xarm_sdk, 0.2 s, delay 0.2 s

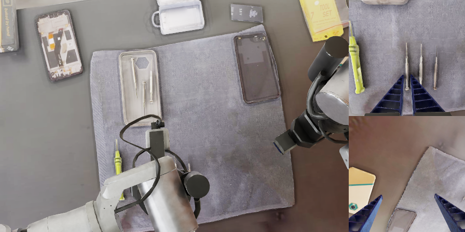R 338 -262 105, -13 1 -99, -40 91 6, 103. L 301 19 16, 25 -2 -97, -5 -100 0, 15. Camera 155 20 1117, 25 -4 -97, -15 -99 0
right.set_servo_cartesian([337.9, -262.4, 104.9, 176.4, -6.6, -156.0])
right.set_gripper_position(843)
left.set_servo_cartesian([301.2, 19.2, 15.6, 179.8, -14.6, -3.0])
left.set_gripper_position(120)

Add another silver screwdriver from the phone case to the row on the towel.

right.set_servo_cartesian([337.9, -262.5, 104.9, 176.4, -6.6, -156.0])
right.set_gripper_position(847)
left.set_servo_cartesian([314.3, 20.6, 57.2, 179.7, -15.7, -3.5])
left.set_gripper_position(116)
